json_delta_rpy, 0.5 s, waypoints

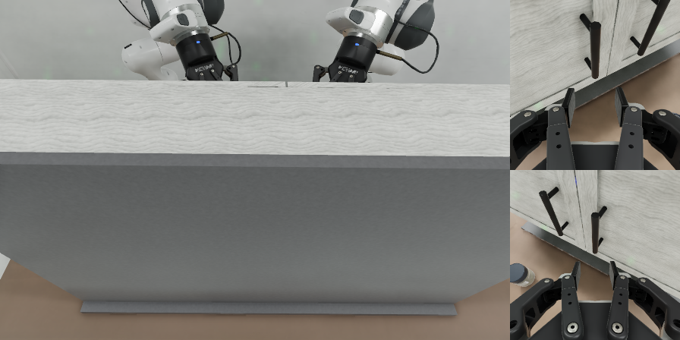R 566 -101 431, 66 38 -65, 50 -87 0, 44. L 566 130 430, 67 -38 -64, -49 -87 0, 45. Camera 1055 -30 879, -60 0 -80, -1 100 1

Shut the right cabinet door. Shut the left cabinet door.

{"right": {"position": {"x": 0.9, "y": -0.3, "z": 0.3}, "rotation": {"roll": 0.0, "pitch": -0.2, "yaw": -0.1}}, "left": {"position": {"x": 0.7, "y": 0.8, "z": 1.0}, "rotation": {"roll": -0.1, "pitch": -0.3, "yaw": 0.1}}}
